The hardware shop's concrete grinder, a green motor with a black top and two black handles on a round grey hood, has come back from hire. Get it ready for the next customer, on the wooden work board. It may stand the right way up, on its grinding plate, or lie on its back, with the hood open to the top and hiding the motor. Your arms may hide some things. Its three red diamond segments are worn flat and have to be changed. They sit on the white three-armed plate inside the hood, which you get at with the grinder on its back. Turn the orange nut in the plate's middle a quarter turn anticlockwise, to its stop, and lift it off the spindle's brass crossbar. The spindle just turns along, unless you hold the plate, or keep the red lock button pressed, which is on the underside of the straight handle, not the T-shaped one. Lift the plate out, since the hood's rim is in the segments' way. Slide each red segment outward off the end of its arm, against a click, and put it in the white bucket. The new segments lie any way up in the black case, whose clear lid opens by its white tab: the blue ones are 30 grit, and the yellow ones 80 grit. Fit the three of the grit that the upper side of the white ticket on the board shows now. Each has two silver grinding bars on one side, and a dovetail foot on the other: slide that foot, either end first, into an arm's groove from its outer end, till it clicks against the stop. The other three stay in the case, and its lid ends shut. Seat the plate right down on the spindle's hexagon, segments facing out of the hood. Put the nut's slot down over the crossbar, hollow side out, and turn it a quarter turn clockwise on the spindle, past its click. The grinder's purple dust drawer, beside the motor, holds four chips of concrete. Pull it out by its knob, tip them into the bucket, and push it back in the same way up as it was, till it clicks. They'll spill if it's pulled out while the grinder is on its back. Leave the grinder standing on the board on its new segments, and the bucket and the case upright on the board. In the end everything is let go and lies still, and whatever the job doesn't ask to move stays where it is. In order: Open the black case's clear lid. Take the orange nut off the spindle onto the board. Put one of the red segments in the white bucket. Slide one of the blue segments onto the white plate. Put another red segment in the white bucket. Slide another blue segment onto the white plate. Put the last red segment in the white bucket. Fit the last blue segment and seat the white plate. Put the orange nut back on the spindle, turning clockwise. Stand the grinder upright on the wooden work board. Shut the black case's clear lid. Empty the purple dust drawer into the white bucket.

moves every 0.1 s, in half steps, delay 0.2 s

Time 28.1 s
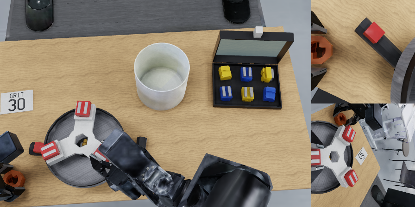C567 R472682300434557549559500581028e575655229 L416722294526595517555500417057e372607236

R536484503500486500490 L498460498
R561482513502482498490 L504438500
R571478515502478498490 L510428503500500498500
R571480515502480498490 L512430503
R571486515502480498490 L524438498496496496500
R575496512502478498490 L537442491492494493500
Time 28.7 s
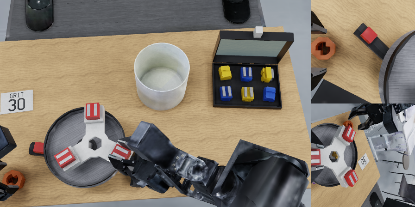C567 R483678300427557537546501589028e588649233 L417710293526595517556499417057e370601233

R577500514502480498490 L540444495494496494500
R577508514500482496490 L545450491492494493500
R577508512498480496490 L553452488491492491500
R579508512498480498490 L557454488493494491500
R577514514500480498490 L557454488493494491500
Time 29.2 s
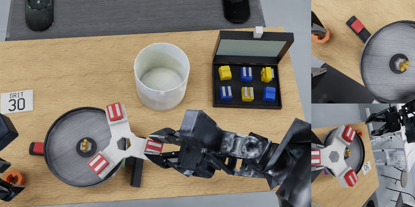C567 R499676301420556522526500597028e606637235 L426697290530595511561489421057e369597233

R573522511500480496490 L557454486491494491500
R571524511500482496490 L555456490490494493500
R563530511500482496490 L555456490490494493500
R559542512498480496490 L557454488491494491500
R553544512498480498490 L553456488491494491500
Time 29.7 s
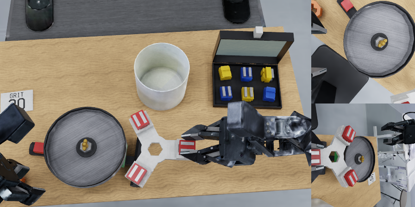C567 R515678302418556505506499600028e615627236 L440686285537593503565477427057e370598237

R541542513500486498490 L557460488492492493500
R531540510500488498490 L561464488492490493500
R522532506498490500490 L553472490492492495500
R521534508498492500490 L555482492494492498500
R523536508500490500490 L565488493494488500500
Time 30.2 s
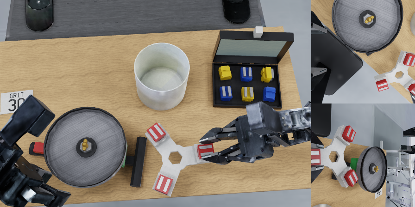C567 R525688303418557491489500599028e613628239 L455676281543590498568467435057e372599243

R520530507500492498490 L551494492496492500500
R517532509500494498490 L550508496498492502500
R518538507500490500490 L561516494498486506500
R518534505498494500490 L553514488496490504500
R515530509498496498490 L547524491498490506500
